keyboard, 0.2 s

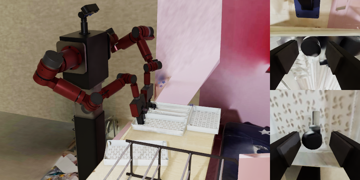R 40 821 1707, 20 98 4, -34 11 -93, 53. L 82 814 1896, 1 100 0, 33 0 94, 50. Camera 851, 0 34 94, 100 0 0

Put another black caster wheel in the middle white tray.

R> f1 x1 L> f3 x1
